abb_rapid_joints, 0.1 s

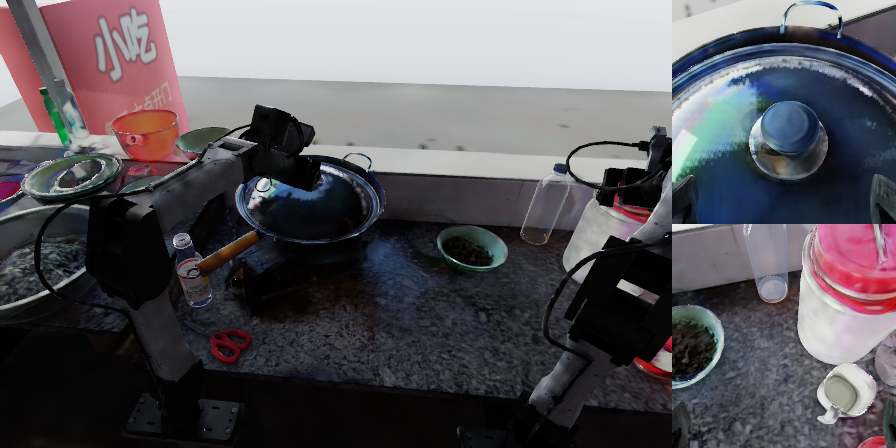R joints -39 86 102 -63 -22 -20, 333 -500 352, 73 -11 -67, -17 -99 -2, 97. L joints -22 90 88 -31 -4 4, 441 150 314, 81 -23 -54, -34 -94 -10, 85. Camera -328 -14 751, 79 8 -60, 11 -99 0
T_ROB_R: MoveAbsJ [-39.1,86.1,102.4,-62.7,-21.7,-20.0], vmax, fine, tool0;
T_ROB_R: g_MoveTo 97.1;
T_ROB_L: MoveAbsJ [-21.6,89.9,88.3,-31.3,-4.4,3.6], vmax, fine, tool0;
T_ROB_L: g_MoveTo 84.6;

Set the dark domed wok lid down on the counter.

T_ROB_R: MoveAbsJ [-39.3,85.3,102.5,-62.7,-22.2,-20.4], vmax, fine, tool0;
T_ROB_R: g_MoveTo 97.7;
T_ROB_L: MoveAbsJ [-21.6,90.7,88.5,-30.6,-4.3,3.6], vmax, fine, tool0;
T_ROB_L: g_MoveTo 85.2;
